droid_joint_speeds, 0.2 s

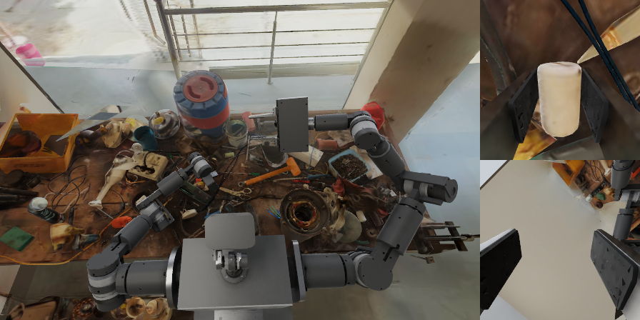R joints 18 52 34 -92 -49 -55 -65, 381 -74 625, 11 98 -17, -66 -6 -75, 55. L joints -138 -99 148 -60 -36 88 5, 495 136 23, 7 -11 -99, -86 -51 0, 32. Camera -109 -31 1226, 53 1 -85, -3 -100 -3

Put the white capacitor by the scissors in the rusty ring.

[0.00, 0.00, 0.00, 0.00, 0.00, 0.00, 0.00, 0.35, -0.03, 0.00, -0.01, -0.04, -0.02, 0.06, -0.02, 1.00]
